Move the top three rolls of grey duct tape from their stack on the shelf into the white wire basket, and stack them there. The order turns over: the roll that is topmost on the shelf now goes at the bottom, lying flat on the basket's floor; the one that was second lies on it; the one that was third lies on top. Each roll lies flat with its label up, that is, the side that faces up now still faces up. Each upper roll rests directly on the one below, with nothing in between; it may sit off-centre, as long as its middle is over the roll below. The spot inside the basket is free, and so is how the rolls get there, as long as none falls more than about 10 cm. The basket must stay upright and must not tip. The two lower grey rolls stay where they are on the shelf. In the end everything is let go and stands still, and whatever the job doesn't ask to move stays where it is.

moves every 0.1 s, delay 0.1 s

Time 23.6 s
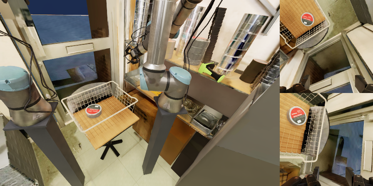C538 R482593487439567542445426539054 L347518440492588546402502478087

R591418508498530498488
R593418507498531498486
R593419506497531498488
R595421505497532498486
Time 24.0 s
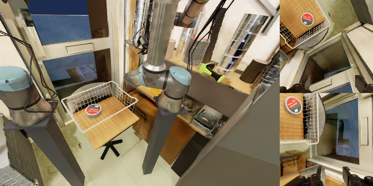C538 R504573490452569554455428552042 L347518440492588546402502478087

R596422504497532498487
R599425503496533498486
R601428502496534498488
R604432501496534498486
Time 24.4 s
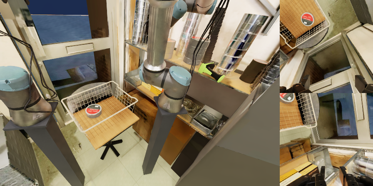C538 R527555492469572562469430565030 L347518440492588546402502478087

R606436501496535499488
R609441499496535499487
R611445498496536500488
R613450496496536500488
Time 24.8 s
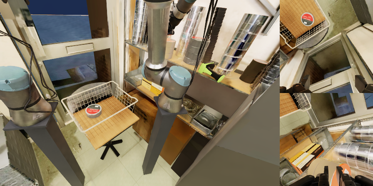C538 R556538493491575566491434574017 L347518440492588546402502478087

R615454495496535500489
R616461499497534500489
R617467504497533500491
R615478515498530500492
